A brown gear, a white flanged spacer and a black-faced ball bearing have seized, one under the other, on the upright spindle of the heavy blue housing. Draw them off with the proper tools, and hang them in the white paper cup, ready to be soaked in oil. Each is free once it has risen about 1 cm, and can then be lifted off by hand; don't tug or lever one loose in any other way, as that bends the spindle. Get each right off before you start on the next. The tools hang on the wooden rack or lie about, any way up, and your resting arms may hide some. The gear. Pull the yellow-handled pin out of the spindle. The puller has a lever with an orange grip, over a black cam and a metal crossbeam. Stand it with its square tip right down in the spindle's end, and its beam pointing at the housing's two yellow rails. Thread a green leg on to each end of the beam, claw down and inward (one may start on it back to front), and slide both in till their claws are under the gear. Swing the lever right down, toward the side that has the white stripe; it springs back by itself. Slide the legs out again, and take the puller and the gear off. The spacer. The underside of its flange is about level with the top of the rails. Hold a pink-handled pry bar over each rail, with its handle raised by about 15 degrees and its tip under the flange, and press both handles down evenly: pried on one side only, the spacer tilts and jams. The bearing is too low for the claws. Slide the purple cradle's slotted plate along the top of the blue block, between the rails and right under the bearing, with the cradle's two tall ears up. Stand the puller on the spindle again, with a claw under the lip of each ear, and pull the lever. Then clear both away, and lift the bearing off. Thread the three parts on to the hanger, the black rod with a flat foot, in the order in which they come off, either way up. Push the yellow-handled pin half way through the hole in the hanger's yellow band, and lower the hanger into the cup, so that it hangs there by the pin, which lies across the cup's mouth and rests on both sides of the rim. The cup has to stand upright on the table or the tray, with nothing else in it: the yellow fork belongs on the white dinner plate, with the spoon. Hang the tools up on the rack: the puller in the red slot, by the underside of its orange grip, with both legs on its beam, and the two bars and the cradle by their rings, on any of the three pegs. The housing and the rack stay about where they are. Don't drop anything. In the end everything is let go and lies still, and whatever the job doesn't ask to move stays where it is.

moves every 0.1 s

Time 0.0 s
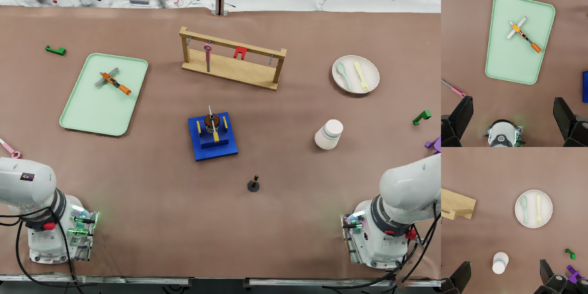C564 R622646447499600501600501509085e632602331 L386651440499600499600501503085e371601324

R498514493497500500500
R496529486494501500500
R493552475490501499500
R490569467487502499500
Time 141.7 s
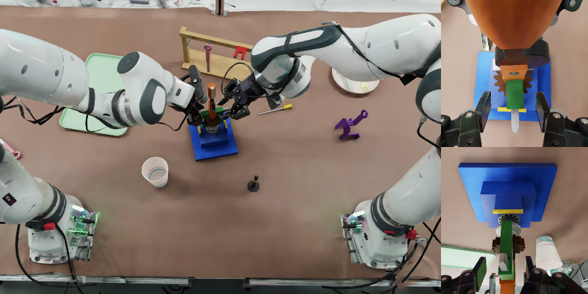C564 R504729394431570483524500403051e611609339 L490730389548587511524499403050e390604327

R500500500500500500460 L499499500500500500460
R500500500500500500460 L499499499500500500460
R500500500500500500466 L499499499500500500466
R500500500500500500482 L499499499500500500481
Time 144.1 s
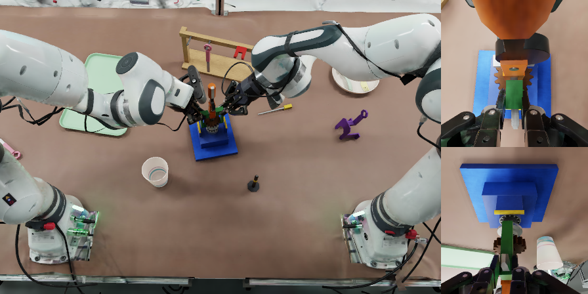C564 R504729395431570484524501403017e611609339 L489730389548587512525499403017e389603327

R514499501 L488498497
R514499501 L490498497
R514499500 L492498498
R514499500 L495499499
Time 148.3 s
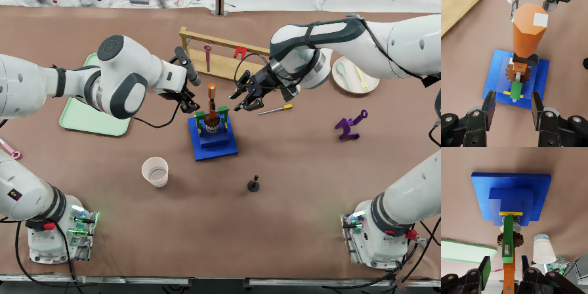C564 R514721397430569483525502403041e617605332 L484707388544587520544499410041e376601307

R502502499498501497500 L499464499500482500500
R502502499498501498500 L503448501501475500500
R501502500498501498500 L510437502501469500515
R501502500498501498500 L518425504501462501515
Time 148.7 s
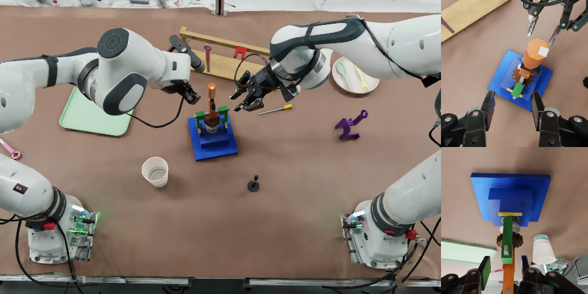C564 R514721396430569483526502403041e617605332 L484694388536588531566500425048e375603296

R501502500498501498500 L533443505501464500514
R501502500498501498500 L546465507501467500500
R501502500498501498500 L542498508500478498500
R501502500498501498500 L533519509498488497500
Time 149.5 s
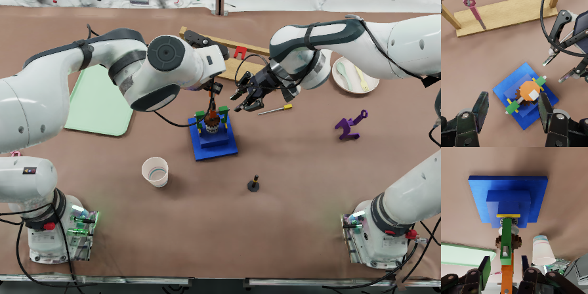C564 R515722396431570482525500403041e617605332 L493692393517587546589507454056e390605294

L524518505496503494500
L523511500496503494500
L521502498497503493500
L521496498498503493500
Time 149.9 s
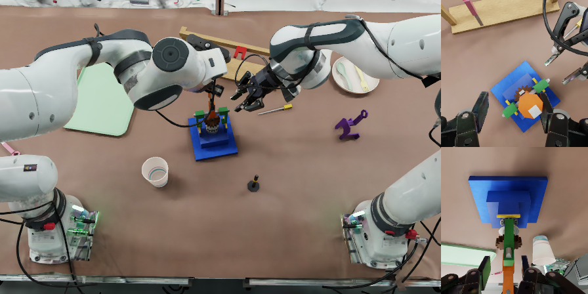C564 R515722396431570482525500403041e617605332 L494697395517588544588506454056e391604299

L520494498499502494500
L520495497499502494500
L520495497499502494500
L519495498498502494500
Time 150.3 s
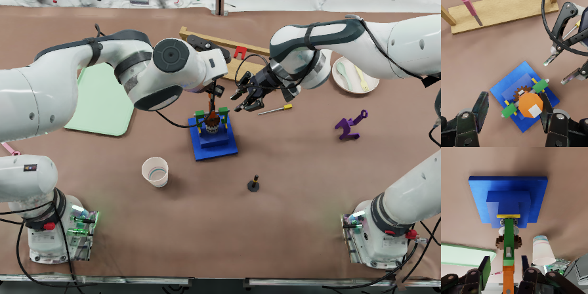C564 R515722396431570482525500403041e617605332 L494697394517588544588506454056e391604299

L519494499498502494500
L519494499498502494500
L519494499498502494500
L519494498498503494500
L519494498498503494500
L517495498498502494500
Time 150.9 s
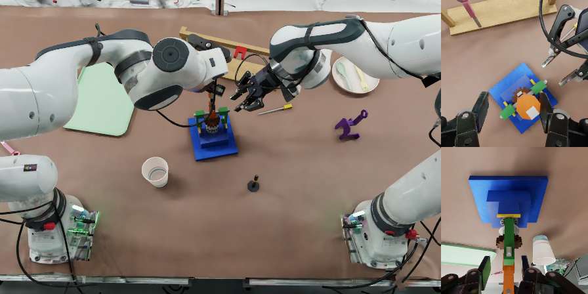C564 R515722396431570482525500403041e617605332 L495697394518588544588505453056e391604299

L516496498498502495500
L515496498498502495500
L515496498498502495500
L515496498498502495500
L514496498498502496500
L514496498498502496500
L514496498498502496500
L514496498498502496500
L514497498498502496500
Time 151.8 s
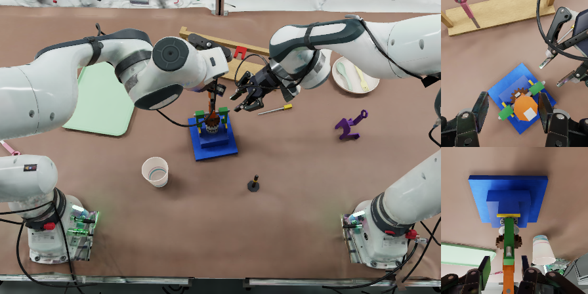C564 R515722396431570482525500403041e617605332 L496696395520588544588504453056e391604300

L513497497499502496500
L510499497499501497500
L507500497
L505500497
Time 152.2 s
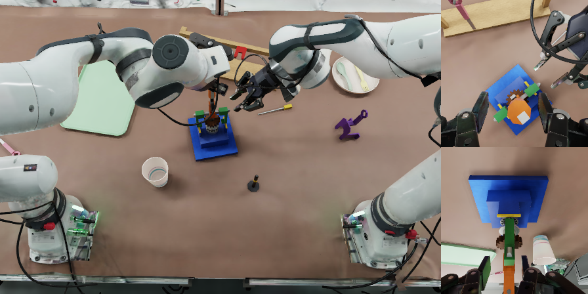C564 R514722396431570482525500403041e617605333 L498696394521588543588502453056e391604302

L505499497
L505499498
L505499498
L505499498
L505499498
L505499498
L504499498
L503500498
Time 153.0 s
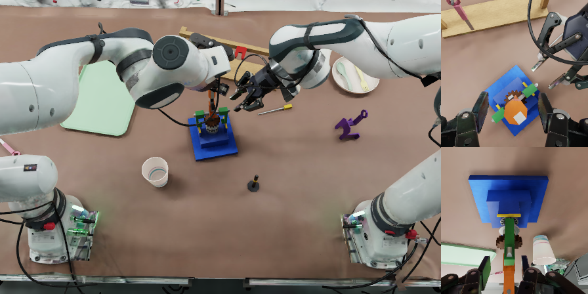C564 R514722396431570482525500403041e617605333 L498696394522588543588501452056e391604302

L502500498
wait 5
L500500498500504499500
L499500498500507499500
L498501498501509499500
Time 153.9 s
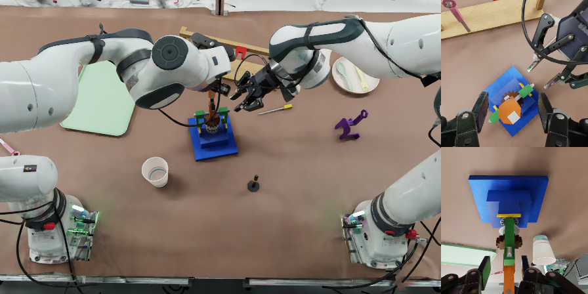C564 R514722396431570482525500403041e617605333 L500695393525587542587500450056e390604302

L495503498501510499500
L494504498501508500500
L493504498500505500500
L494503499500503500500
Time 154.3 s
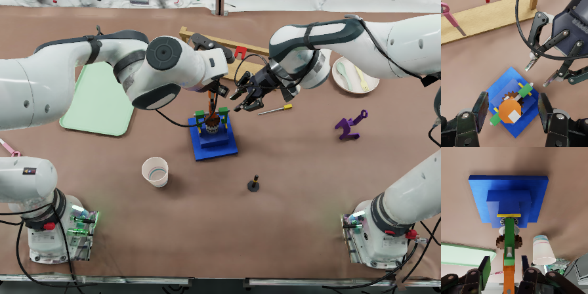C564 R514722396431570482525500403041e617605333 L500695393528587542583500445056e389603303

L495502499
L495502499
L495502499
L495502500499502500460
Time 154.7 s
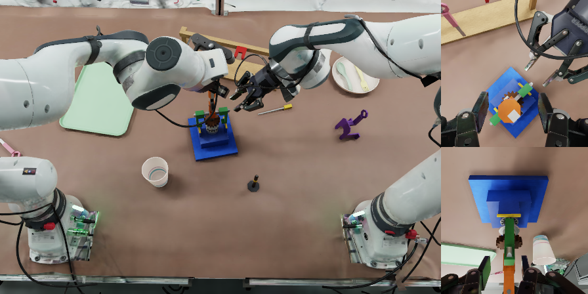C564 R514722396431570482525500403041e617605333 L500696393528587542583500444055e389603303

L495501500499502500460
L495501500499502500460
L495501499499501500461
L495501499499501500477
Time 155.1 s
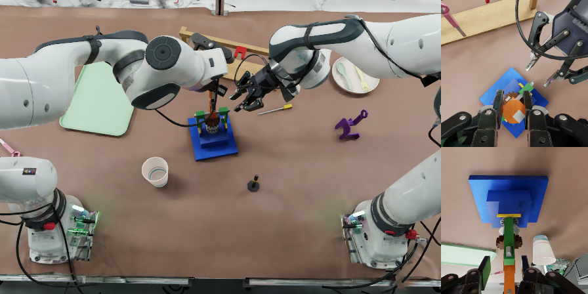C564 R514722396431570482525500403041e617605333 L500696393528587542583500444022e389603304

L496501498499501500478
L496501498499501500478
L496501498499501500478
L496501498
L496501498
L496501498
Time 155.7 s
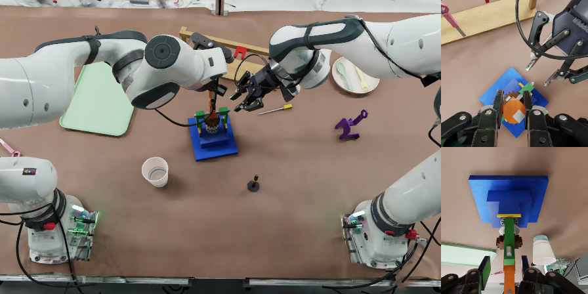C564 R514722396431570482525500403041e617605333 L499696394528587541583500444022e388603304

L496501498
L498498497
L499495497
L499489497
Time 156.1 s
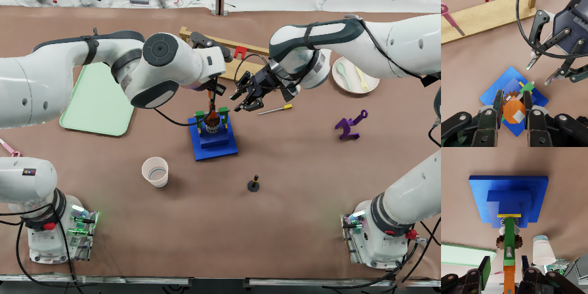C564 R514722397431570482525500403041e617605333 L499696394528587540582499443022e388603304

L499483497
L500478497
L500473496
L501469496
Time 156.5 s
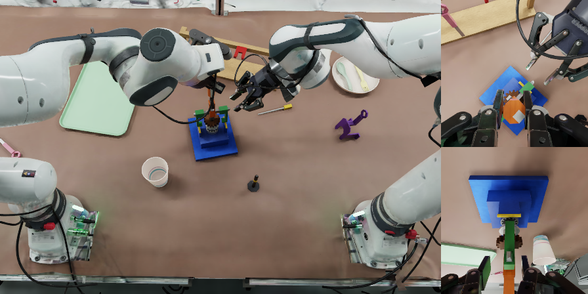C564 R514722397431570482525500403041e617605333 L498693394529587539582498442022e387603304

L501466496
L501470496503499501490
L501476497503499501490
L501481497503498500490
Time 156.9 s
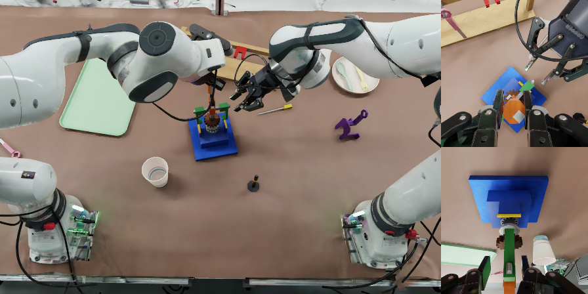C564 R514722397431570482525500403041e617605333 L499689393529587539581499442022e386603302

L501484498
L500485499
L498485502502498501490
L496486503503498501490
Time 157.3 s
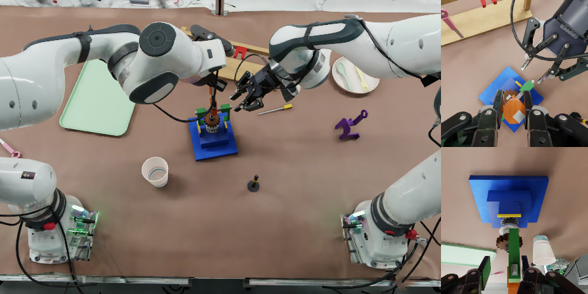C564 R514722397431570482525500403041e617605333 L500689392530587539581498442022e386603301

L496486503503498501490
L496486503503498501490
L496486504503498501490
L496486504503498501490
L495488503502498502490
L494490503502498502490
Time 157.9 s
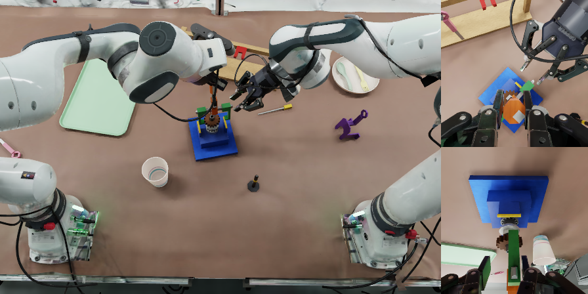C564 R514722397431570482525500403041e617605333 L500688392530587539581498441022e386603301

L494491503502498502490
L495491504502498501490
L495491504502498501490
L495491504502498501490
L495491503502498501490
L495491503502498501490
L495492503502498501490
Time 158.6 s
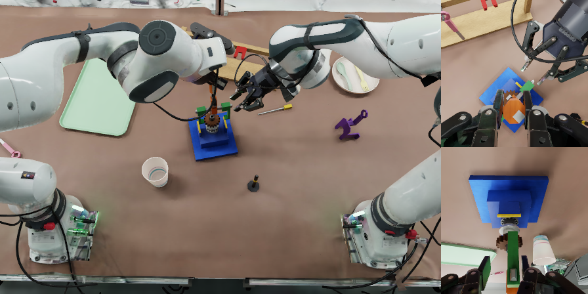C564 R514722397431570482525500403041e617605333 L500687392530587539581499442022e386603301

L495493503
L496494503
L496495503
L496495502
L496495502
L496495502
L496495502
L496495502
L496495503
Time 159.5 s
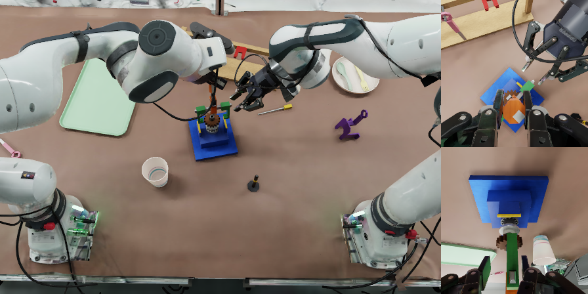C564 R514722397431570482525500403041e617605333 L499686392529587540582499442022e386603300

L497496503
L498497503
L499499503
L499500503
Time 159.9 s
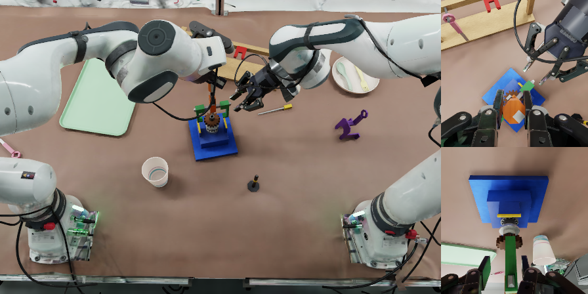C564 R514722397431570482525500403041e617605333 L499685392529587541582500442022e386603298

L499500503
L499500503
L495487496
L491474490
L477465496500502501490
L466461505501506501490
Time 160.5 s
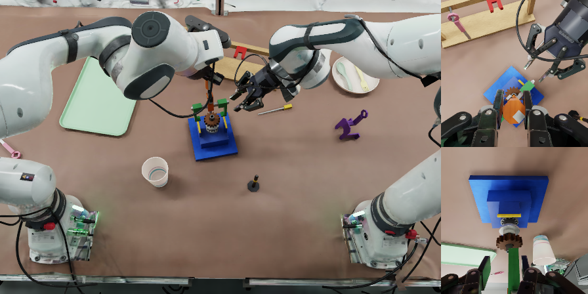C564 R514722397431570482525500403041e617605333 L497681391528587540582499443022e384604295

R491507498501496498500 L460484530501510501490
R481515496502492496500 L460511551501512501490
R470523495502488495500 L474541566500515501490
R460529497501486494500 L492560573498517500490
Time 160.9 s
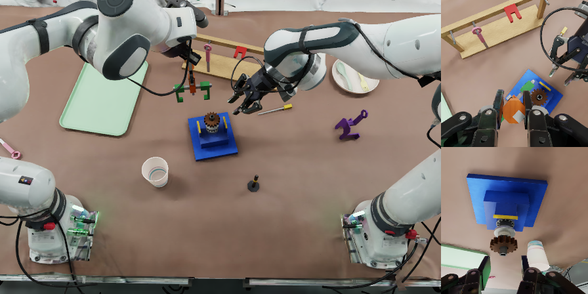C564 R512724394436574479534503406041e615606334 L483675405531586540576503435022e379603297

R459529501500488495500 L518570573497519499490
R461528505499491495500 L536574573496519499490
R472521508498496497500 L553572570497519499490
R481514508497499498500 L565567568497519499490
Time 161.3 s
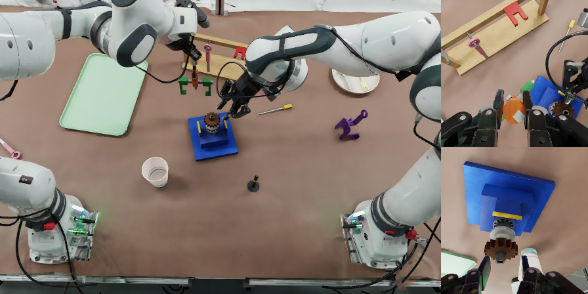C564 R504730392442577474544503410041e609610341 L485690421535588534565503424022e383601318

R488507508497501499540 L577559557497518498490
R492504507497502500540 L585554546498517498490
R489507504497502500540 L585547533498514497490
R486513502497502500530 L582543522499512498490
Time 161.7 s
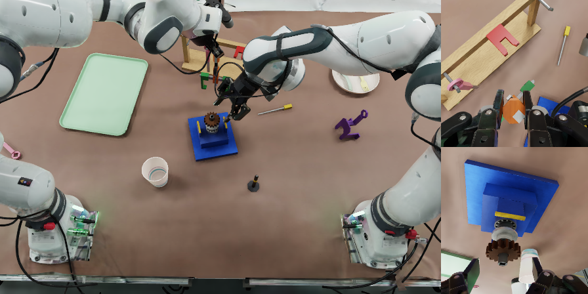C564 R503731393442577473545502411074e608611343 L506704435540588526551502414022e391611349

R482519500497502500517 L566537518499507498490
R478523498497502500500 L549532519499504500490
R476523498497502500500 L533525524
R476522499497502500500 L522520528
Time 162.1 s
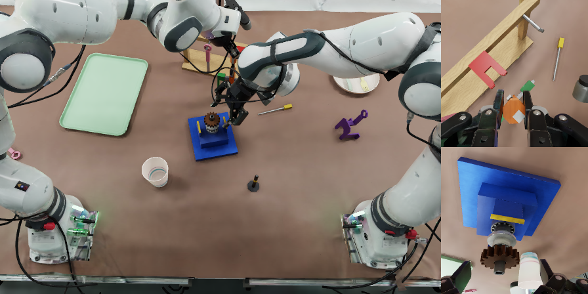C564 R500736391443578473545502411085e606613345 L518709440542588523547500412022e398620359

R480516501497502501500 L516517522
R484510504497503501500 L513517514
R487506505497503501500 L512519506
R489503506498503501500 L512520501
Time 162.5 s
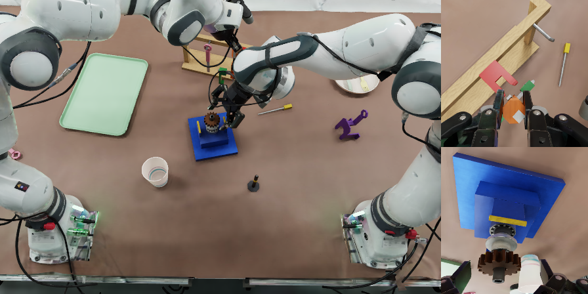C564 R498739390443578473546502411085e604615347 L520709445542588524547501412022e400622362

R489502505498503501500 L510520500
R490503504497503501500 L508516500
R490503503497503501500 L504511501
R490503503497503501500 L502508501
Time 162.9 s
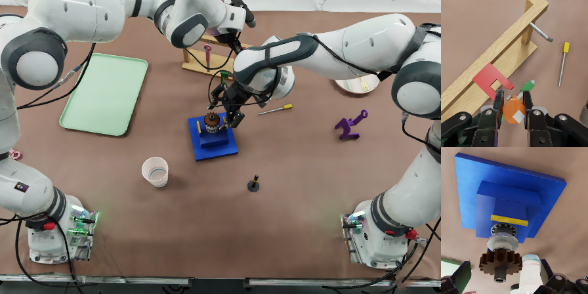C564 R498739391443578473545502411085e604615347 L522712445542588523546501411022e401624364

R490503503497503501500 L501507501
R490503503497503501500 L501507500
R490503503497503501500 L501508500
R491503503497502501500 L501508500
R493503503498502501500 L501508500
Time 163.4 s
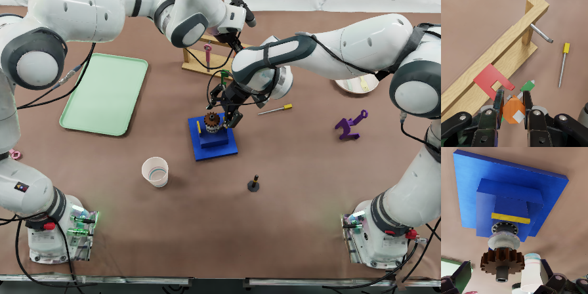C564 R497739391443577473545501410085e603616348 L522711445542588523546501411022e401624364

R496502503 L501508500
R498500502 L501508499
R499499501 L501508499
R499498501 L501506499
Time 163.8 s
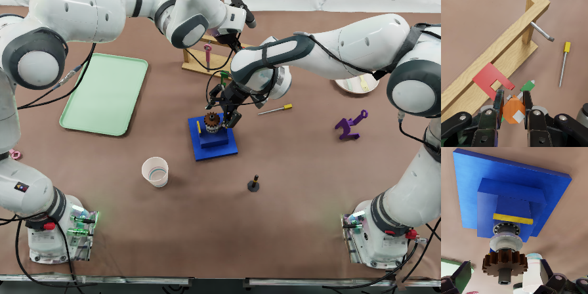C564 R496740391442577473544501410085e603616349 L522713445542588523546501411022e401625364

R500498501 L501504500
L501502500
L501502500
hold
hold
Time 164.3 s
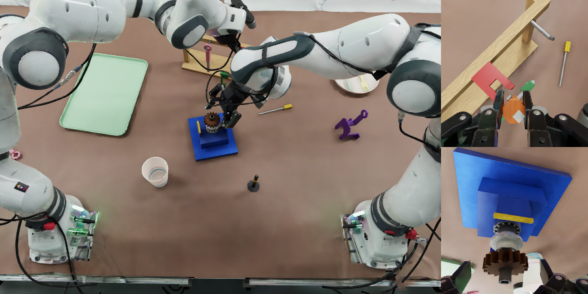C564 R495740391442577473544501410085e603616349 L522713445541588523547501412022e401625364

hold
hold
hold
hold
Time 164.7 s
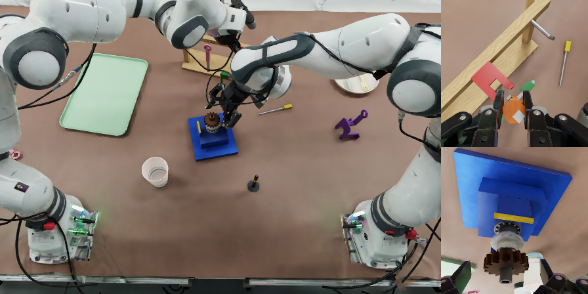C564 R496740392442577473543501410085e603616349 L522714445541588522547501412022e402625364

hold
hold
L501499501
L501499501
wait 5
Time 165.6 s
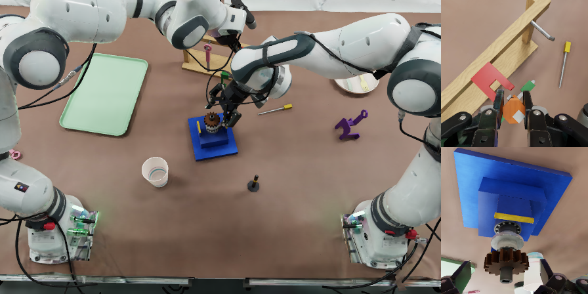C564 R496740392442577473543501410085e603616349 L522713445542588523547501412022e402625364

hold
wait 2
R500500499499500500460 L501500502
R500500499499500500460 L501500505
R500500499499500500460 L502500508
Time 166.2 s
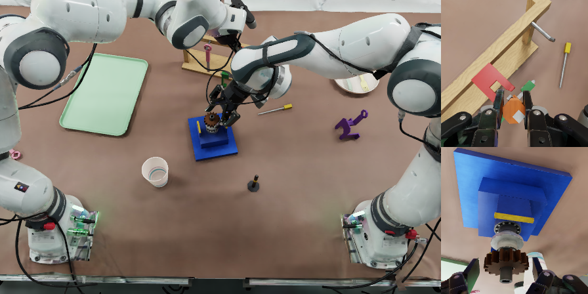C564 R496740392442577473543501410062e603616349 L522713445542588523547501412022e402626365

R500500500500500500460 L502500509
R500500500500500500460 L502500507
R500500500500500500460 L501501504
R500500500500500500460
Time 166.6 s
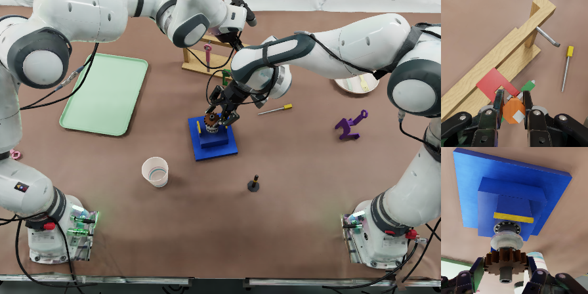C564 R496740392442577473543500410057e603616349 L523713447543587523548500412022e402627366

hold
R500490500
R500479500
R501468499
